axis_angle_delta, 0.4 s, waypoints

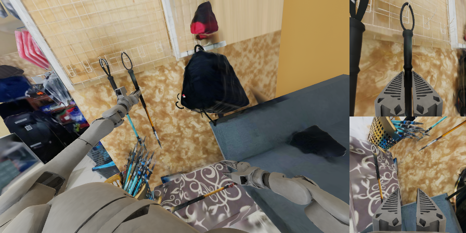R 506 170 543, 41 78 -48, 57 19 80, 59. L 536 730 1088, 89 41 18, 42 -91 1, 24. Base. Head 35 27. Camera 16 45 1152, 72 58 -38, 51 -82 -26

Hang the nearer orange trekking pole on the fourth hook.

right position: 0.0 0.0 0.0; rotation: 0.20 0.94 -0.27 0.4; gripper: 6.0
left position: -0.1 0.2 -0.1; rotation: -0.93 -0.28 -0.24 0.8; gripper: 0.0
base: 0.0 0.0 -0.1
head: -0.1 -0.2
